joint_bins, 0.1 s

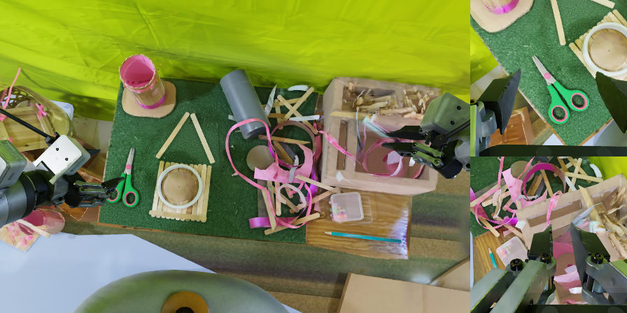R joints 90 14 -131 103 53 -23 -53, 435 -305 209, 21 48 -86, 92 -39 1, 16. L joints -49 -17 105 -133 -96 29 -24, 369 151 114, 40 -34 -85, -64 -77 1, 68. Camera 272 -83 757, 20 2 -98, 10 -100 0

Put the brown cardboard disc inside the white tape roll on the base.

133 122 126 129 124 125 125 45 125 134 129 128 134 131 134 185
